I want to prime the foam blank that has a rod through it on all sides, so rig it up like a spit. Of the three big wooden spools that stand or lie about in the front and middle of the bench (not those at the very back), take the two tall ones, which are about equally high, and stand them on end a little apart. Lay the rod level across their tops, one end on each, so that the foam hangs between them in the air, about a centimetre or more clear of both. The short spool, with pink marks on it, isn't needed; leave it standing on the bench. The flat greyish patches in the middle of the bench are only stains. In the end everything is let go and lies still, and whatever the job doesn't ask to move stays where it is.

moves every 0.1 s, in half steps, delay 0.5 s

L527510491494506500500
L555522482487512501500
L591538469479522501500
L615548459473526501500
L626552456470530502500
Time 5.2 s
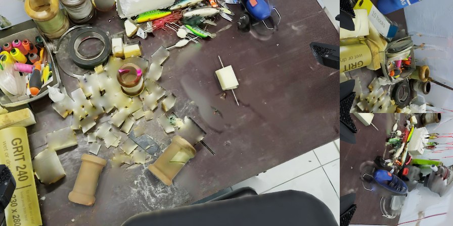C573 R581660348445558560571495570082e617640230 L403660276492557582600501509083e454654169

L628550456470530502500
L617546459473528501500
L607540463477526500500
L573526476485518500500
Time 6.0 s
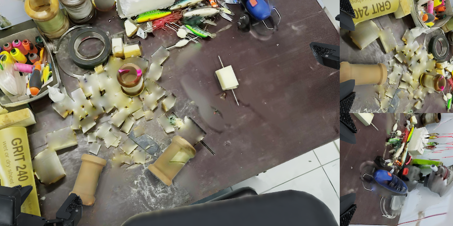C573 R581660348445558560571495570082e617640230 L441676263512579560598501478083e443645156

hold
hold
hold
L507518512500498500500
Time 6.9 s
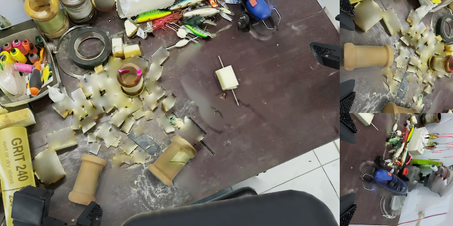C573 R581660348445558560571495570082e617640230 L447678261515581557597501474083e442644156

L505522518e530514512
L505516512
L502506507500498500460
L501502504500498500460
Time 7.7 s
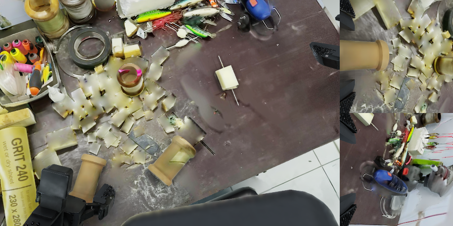C573 R581660348445558560571495570082e617640230 L450693271514581557597501475080e450650162

L501476513502502501460
L502452523503504503490
L500450529504520522490
L500466523500534537490
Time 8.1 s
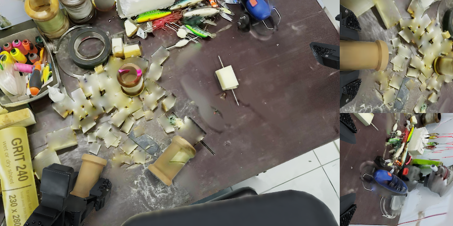C573 R581660348445558560571495570082e617640230 L450693271514581557597501475051e449650163

L502476517497538543490
L506480516495538542490e450498569
L505480518496542546490e442490575
L503478519497546551490e441486571
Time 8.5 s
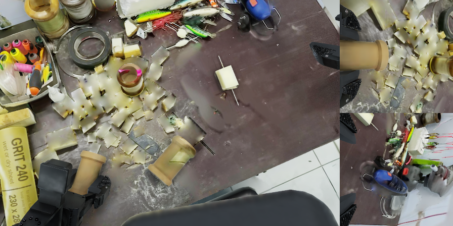C573 R581660348445558560571495570082e617640230 L450688273514581556596503472051e445651167

L501482521495542548490
L501484521496538545490
L498484524497538543490e504504509
L498486522497538543490e506504502
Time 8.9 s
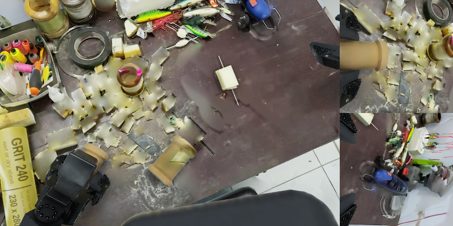C573 R581660348445558560571495570082e617640230 L450683276505585552583525451051e431649178

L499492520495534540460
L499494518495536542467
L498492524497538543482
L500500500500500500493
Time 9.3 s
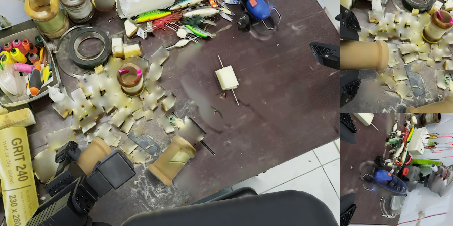C573 R581660348445558560571495570082e617640230 L451679280490586550548548427049e423647188

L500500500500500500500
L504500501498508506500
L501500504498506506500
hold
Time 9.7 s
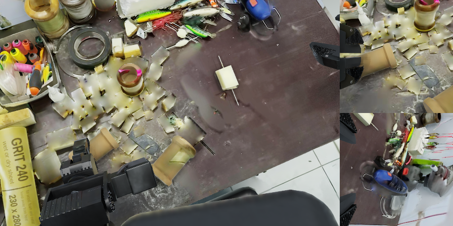C573 R581660348445558560571495570082e617640230 L451677284479583552512555417000e422647190

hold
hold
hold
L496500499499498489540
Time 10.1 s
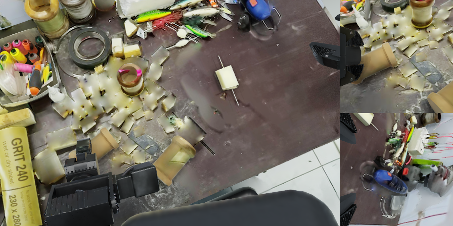C573 R581660348445558560571495570082e617640230 L451677284479583552512555417000e420646190

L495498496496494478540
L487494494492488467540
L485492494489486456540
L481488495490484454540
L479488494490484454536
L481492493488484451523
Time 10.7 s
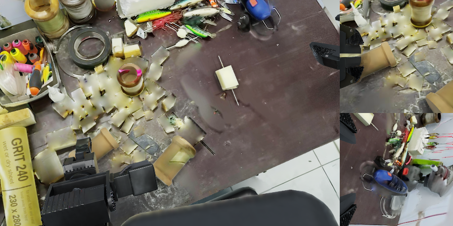C573 R581660348445558560571495570082e617640230 L451678283483585550516552416015e419645190

L477492492488482451512
L479492494490482454505
L479494494488482453500
L483496495492486462500
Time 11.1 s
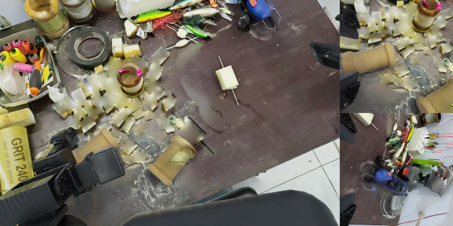C573 R581660348445558560571495570082e617640230 L449677282506591542538537415065e414641188

L484498498495488474500e505502489
L495502496495494486500e494494492
L493502496
hold
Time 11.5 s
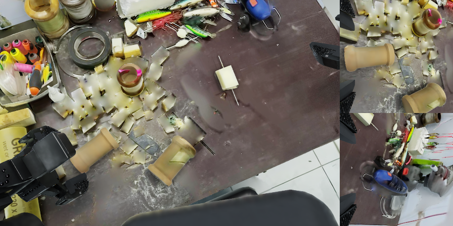C573 R581660348445558560571495570082e617640230 L446676280537586535557509418083e416641182

hold
hold
L509516506
L519530515
